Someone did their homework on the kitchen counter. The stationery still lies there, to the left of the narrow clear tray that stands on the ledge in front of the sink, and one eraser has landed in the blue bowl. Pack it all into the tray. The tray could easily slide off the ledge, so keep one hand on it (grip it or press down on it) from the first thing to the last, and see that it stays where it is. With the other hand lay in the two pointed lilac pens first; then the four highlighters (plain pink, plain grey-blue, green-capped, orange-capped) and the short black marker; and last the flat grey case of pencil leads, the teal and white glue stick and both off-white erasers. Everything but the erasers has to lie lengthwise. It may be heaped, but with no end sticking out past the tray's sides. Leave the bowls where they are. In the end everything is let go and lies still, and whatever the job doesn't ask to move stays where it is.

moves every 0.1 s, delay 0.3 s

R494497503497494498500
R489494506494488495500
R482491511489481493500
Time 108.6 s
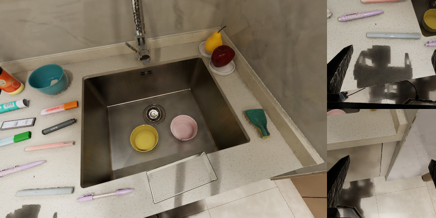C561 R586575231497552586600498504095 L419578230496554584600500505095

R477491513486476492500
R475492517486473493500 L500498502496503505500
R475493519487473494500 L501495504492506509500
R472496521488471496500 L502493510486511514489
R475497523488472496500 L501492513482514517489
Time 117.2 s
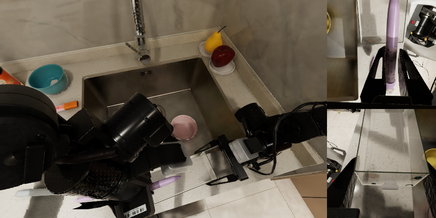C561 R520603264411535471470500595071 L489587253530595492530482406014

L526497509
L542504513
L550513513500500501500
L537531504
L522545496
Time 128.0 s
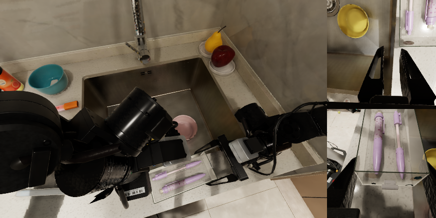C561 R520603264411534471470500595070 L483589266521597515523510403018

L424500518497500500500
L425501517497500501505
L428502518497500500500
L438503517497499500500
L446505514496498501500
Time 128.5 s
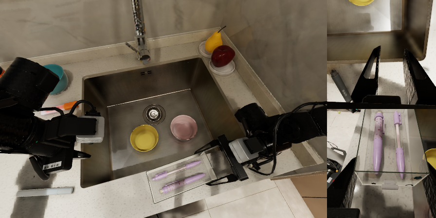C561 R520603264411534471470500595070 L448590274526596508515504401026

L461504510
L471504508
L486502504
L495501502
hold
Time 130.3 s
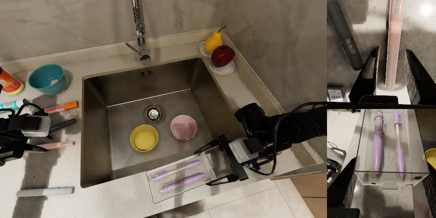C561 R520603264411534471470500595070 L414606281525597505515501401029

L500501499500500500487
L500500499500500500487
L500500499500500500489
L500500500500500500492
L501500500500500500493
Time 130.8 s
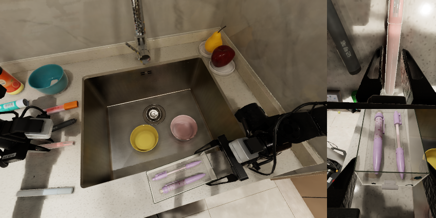C561 R520603264411534471470500595070 L414608280525597504514501401017

L500500500500500500495
L500500500500500500495
L500487500500500500504
L500474500
L500466502
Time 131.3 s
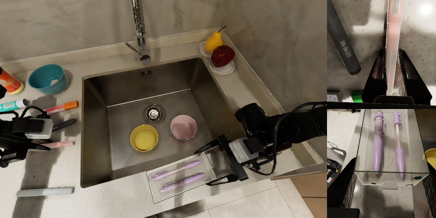C561 R520603264411534471470500595070 L414608280525597504514501401012

L499463505
L499476504
L499489503
L499497502
hold
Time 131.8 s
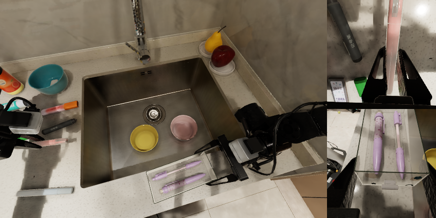C561 R520603264411534471470500595070 L414598279526597503514499401012

hold
hold
hold
hold
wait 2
L514494497500499500500
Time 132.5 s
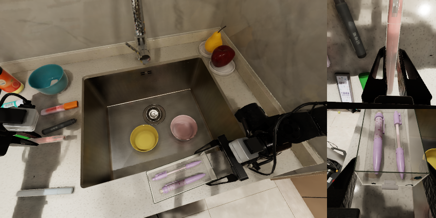C561 R520603264411534471470500595070 L414596280526597504514501401012

L528488494500498500500
L550481489500498500500
L563477487501498500500
L572479485502500499500
L574483485503500499500
L575489483502500499500
L576493482501500498500
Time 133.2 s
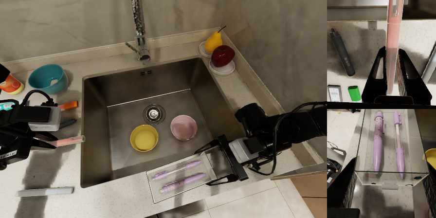C561 R520603264411534471470500595070 L432590276524597503522498402012

L576496482501500498500
L576499482500500499500
L577500482500500499500
L577501482499500499500
L575506481499500500500
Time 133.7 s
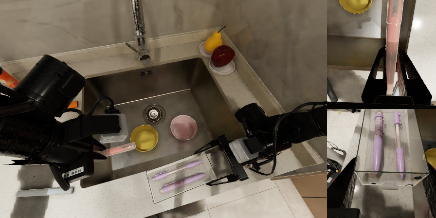C561 R520603264411534471470500595070 L466585269524597508528500404012

L574510481499499501500
L555527484
L537542488
L514550493499501503500
L504549495
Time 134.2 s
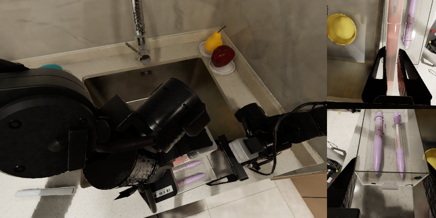C561 R520603264411534471470500595070 L500585262527596509533500406012

L498539497
L498529497
L499516497
L499507498
L500503498500501500518
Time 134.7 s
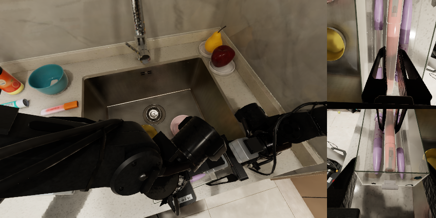C561 R520603264411534471470500595070 L507604260525596509532500405012

L500502499500500500518
L499501499500500500512
hold
L500501498
hold
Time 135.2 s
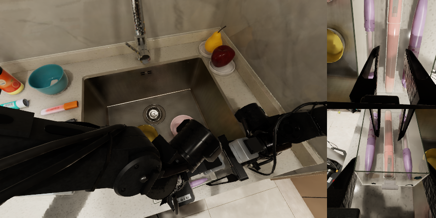C561 R520603264411534471470500595070 L507606260525596509532500405028

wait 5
L499484499
L499468499
L487450499500502500500
L479437502502502497500
L454452502502503497500
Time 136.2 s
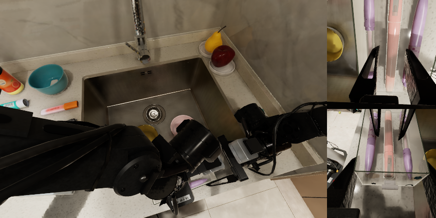C561 R520603263411534471469500595070 L506605259523597507532500405028

L437471501503504496500
L423489498502504498500
L421494498502503498500
L421495498503503498500
L421496498503503498500
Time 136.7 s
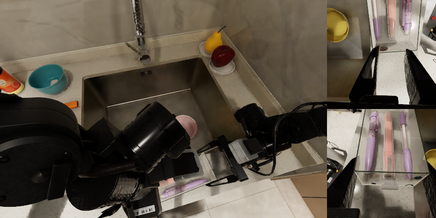C561 R520603263411534471469500595070 L488589256523597503521498402028

L422497497503502499500
L423498498503501500500
L433499498503501501500
L441500498503500502500
L457500499
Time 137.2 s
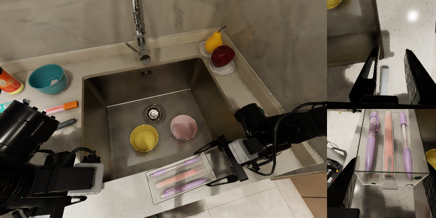C561 R520603264411534471469500595070 L452591253527596500508497400028

L467500500501496502500
L483499501
L492499501
L499498502
L500498502
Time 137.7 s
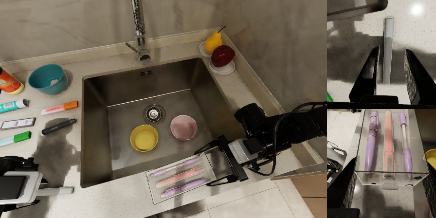C561 R520603264411534471469500595070 L430592252526597501506500400028

L500498502
L499499502
L500499502
L500499502
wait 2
L493509500500501500500
L486518500
L482530498499501500500
L482537496
L489535495497500500500
L495531495497500500500
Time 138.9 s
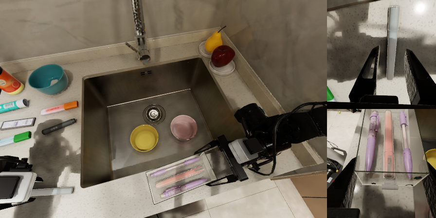C561 R520603264411534471469500595070 L426595253526597504504503400028

L499520496
L500512496
L500505497498500500494
L500503498499500500494
L500502499499500500487
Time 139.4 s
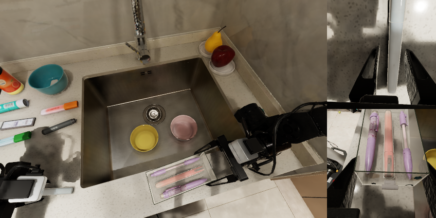C561 R520603264411534471469500595070 L422607252526597502504501400028

L500501498499500500487
L500501499499500500489
L500501499500500500492
L500501499500500500495
L500501499499500500495
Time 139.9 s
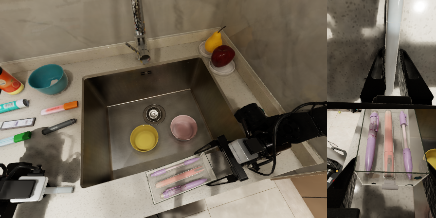C561 R520603264411534471469500595070 L422608252526597502504501400014

L500488499499500500504
L500475499
L499467502
L499464506504500501500
L499476506504500500500
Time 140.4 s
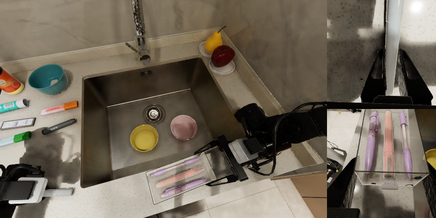C561 R520603264411534471469500595070 L422606250526596498504497400013

L499488505503500500500
L499496503
L499498502
L499498502
L499498502
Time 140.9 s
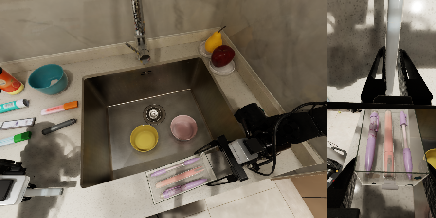C561 R520603264411534471469500595070 L422596251526597500503499400013

hold
hold
hold
hold
L515493502501498500500
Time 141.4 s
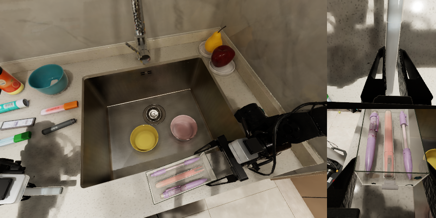C561 R520603264411534471469500595070 L422596251526597501503500400013

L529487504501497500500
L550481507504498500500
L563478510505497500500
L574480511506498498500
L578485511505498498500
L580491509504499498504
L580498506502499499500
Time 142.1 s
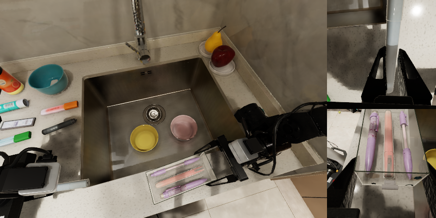C561 R520603264411534471469500595070 L440590254523597505516501401010

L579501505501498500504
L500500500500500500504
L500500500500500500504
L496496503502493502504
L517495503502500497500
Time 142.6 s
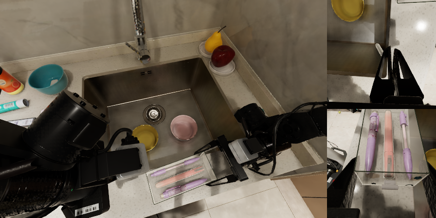C561 R520603264411534471469500595070 L473585259525596512523506403001

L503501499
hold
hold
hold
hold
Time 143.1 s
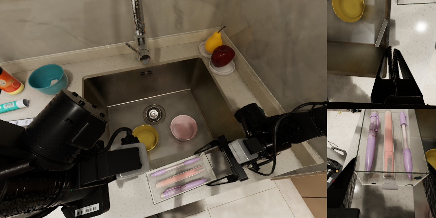C561 R520603264411534471469500595070 L472584259524596514526507404000

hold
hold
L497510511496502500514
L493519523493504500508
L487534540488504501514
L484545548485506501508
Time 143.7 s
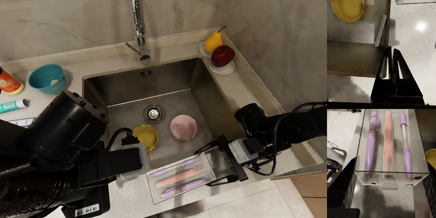C561 R520603264411534471469500595070 L472584259525596513525506403002

L484555541485505502515
L487561527484504503510
L492561509484505503507
L495560500486505502500
L497558491486506501500
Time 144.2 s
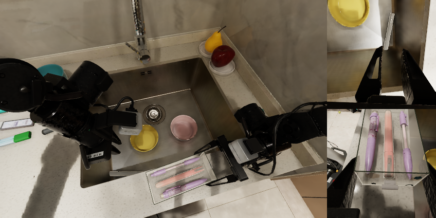C561 R520603264411534471469500595070 L466600277526596493513489401023

L498556488486505501500
L498554488487505501500
L498553488487505500500
L498543489491503500500
L498535491494502501500
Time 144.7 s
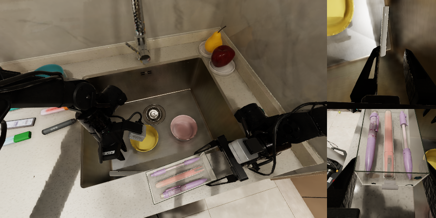C561 R520603264411534471469500595070 L465624277522593471504469405027

L499519494497501500500
L500508499
hold
hold
hold
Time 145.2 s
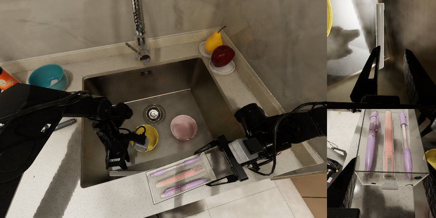C561 R520603264411534471469500595070 L464640272520589459499458409027

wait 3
L493512499500501504500
L485524497500502507500
L481532495500503509500
L482535491499502509500
L488531490499502507500
L491527489498502506500
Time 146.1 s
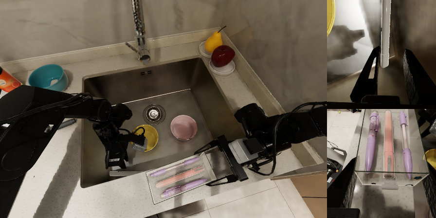C561 R520603264411534471469500595070 L461644273516591461500460408027

L495522489498501503500
L497520490
L498516491499500501496
L499513492
L499507494
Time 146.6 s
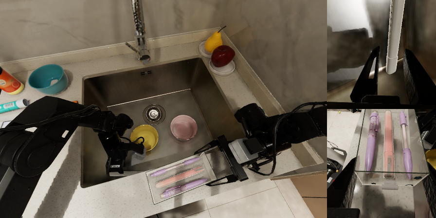C561 R520603264411534471469500595070 L456656271507592461501460408027

L499503496
L499501498
hold
hold
L500501498500500501494
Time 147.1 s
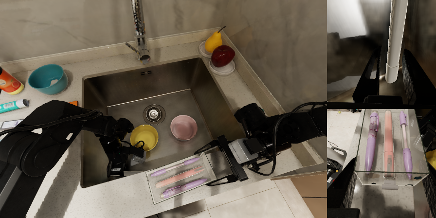C561 R520603264411534471469500595070 L456660269507591460502460408024

L500502498500500500494
L500502499500501500492
L500502499500500500494
L500501499500500500490
L500501500500500500491
L500501500500500500492
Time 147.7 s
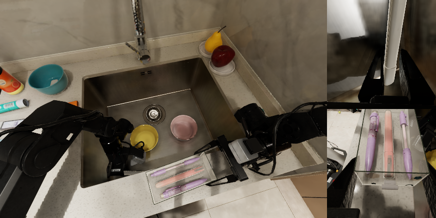C561 R520603264411534471469500595070 L456660268506591460502460408016

L500501500500500500495
L500501499500500500495
L502485505500500500504
L505470512
L506459516
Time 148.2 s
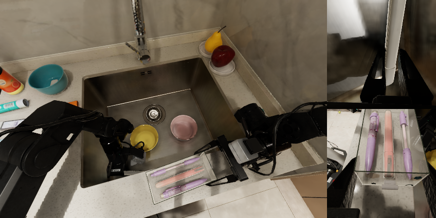C561 R520603264411534471469500595070 L456660268506591460502460409014

L508456523503500499500
L506470516
L504486509
L501495503
L501498500
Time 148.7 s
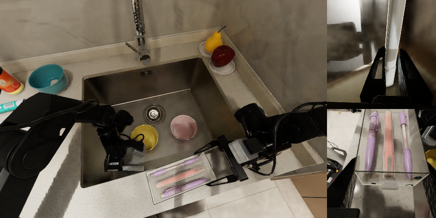C561 R520603264411534471469500595070 L457649272506591458501458409014

L501498500
L501498500
L501498500
hold
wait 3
L501485501
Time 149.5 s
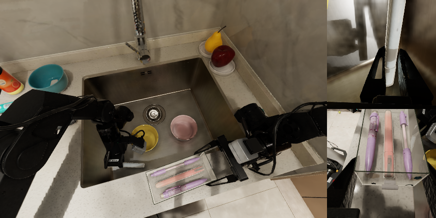C561 R520603264411534471469500595070 L457646273506591459501459409014

L503470503
L507448507506497501500
L508434512511494501500
L509423512514494500500
L508419512515494501500
L510419510515494501500
L512420509514494500500
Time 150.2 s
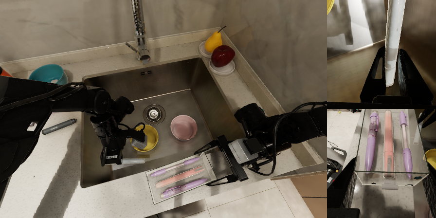C561 R520603264411534471469500595070 L460629275505593465508464407014

L524429502514494500500
L537437495515494500500
L554459482514496499500
L563479475513496499500
L567494470511496500500
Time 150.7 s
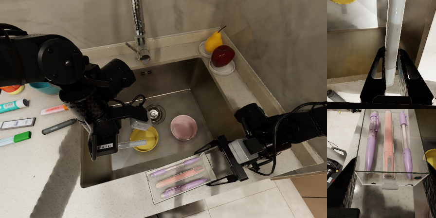C561 R520603264411534471469500595070 L467595277503599487522486403014

L567502467510497501500
L556518472506499501500
L545530478503501501500
L522540490
L508544496
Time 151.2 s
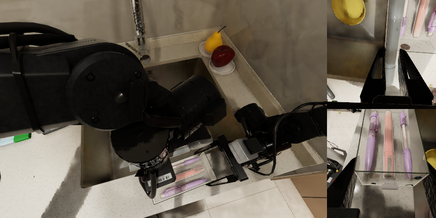C561 R520603264411534471469500595070 L495586265503600508532507406014

L499537499
L496528501
L498515500
L499507499
L499502499500500500514
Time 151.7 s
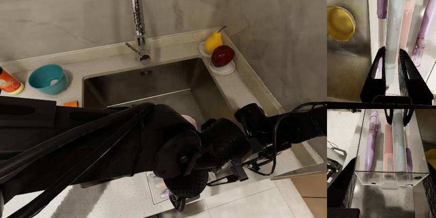C561 R520603264411534471469500595070 L503602262502599511532510406014

L500501500500500500506
hold
hold
hold
hold
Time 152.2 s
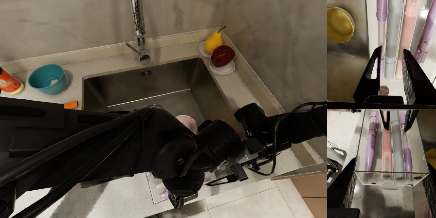C561 R520603264411535471469500595070 L503604262502599511532510406022

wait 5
L500485499
L500470497
L484456501500500498500
L470448505501500495500
L446460512501499494500
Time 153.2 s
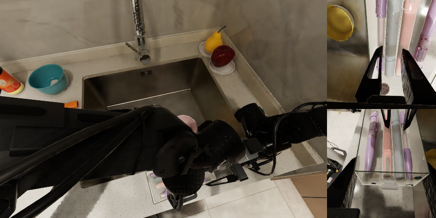C561 R520603264411535471469500595070 L502602262500600510532509406020

L432476516501499493500
L422488518502497494504
L422490518502496494500
L423491517502496494506
L423493517502496495500
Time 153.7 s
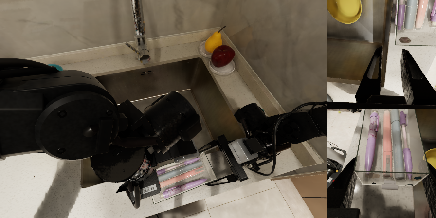C561 R520603264411535471469500595070 L483591264505600508528506404021

L423494516502496496505
L423495516502495496500
L424497516502495496505
L424498516502496497500
L424500515501496498505
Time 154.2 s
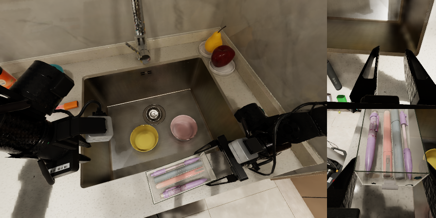C561 R520603264411535471469500595070 L448590272514599506528502404028

L424501516500496498500
L426504515499496498505
L427506515499496497500
L437507512498497497500
L444508510498497498500
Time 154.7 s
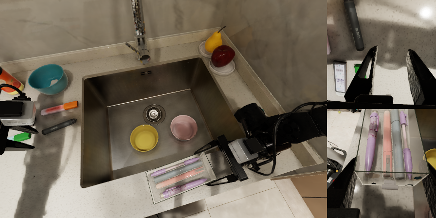C561 R520603264411535471469500595070 L413589280521597509529503404035

L460507508498498498500
L470506506
L486504504
L495502502
hold
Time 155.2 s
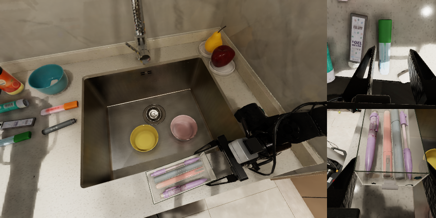C561 R520603264411535471469500595070 L387591285524597508531501405037

L502498502
L502497502
L502497502
L502498501
hold
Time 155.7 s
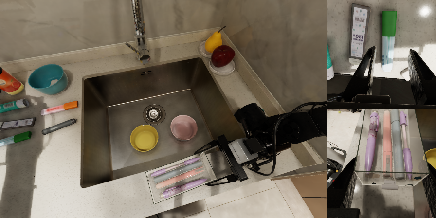C561 R520603264411535471469500595070 L385592285525597507532499405037

hold
L495515499
L489530497
L490539495
L494543494
L498531496
L500520496
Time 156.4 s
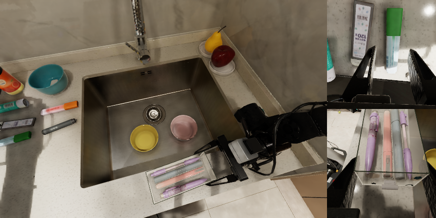C561 R520603264411535471469500595070 L382597286524597510531502405037

L501510498
L500504499
L500502499500499500494
L500502499500499501494
L500501499499500501487
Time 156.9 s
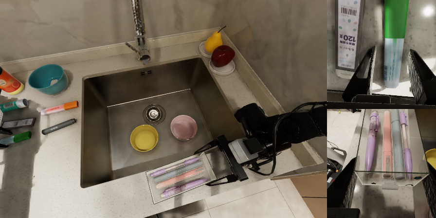C561 R520603264411535471469500595070 L381608285525596509532500405037

L501501499499500500487
L500501499500500500487
L500501500500500500488
L500500500500500500488
L500500500500500500494
